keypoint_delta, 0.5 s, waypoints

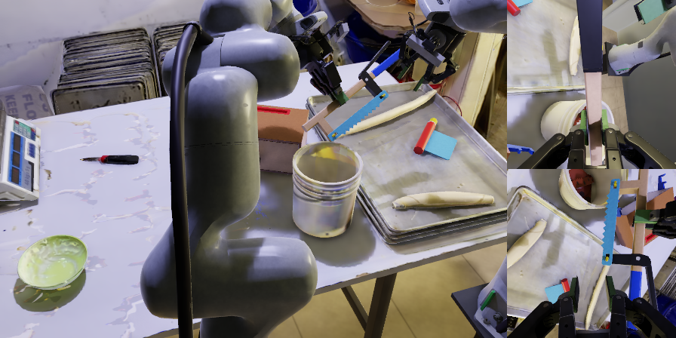R 355 618 1057, -33 93 17, -75 -37 55, 39. L 204 680 1073, 59 62 -51, 14 -71 -69, 19. Camera 966, -1 64 77, 100 1 0

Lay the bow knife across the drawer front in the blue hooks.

R537594618620482438605546444 L405467490415600578426553563
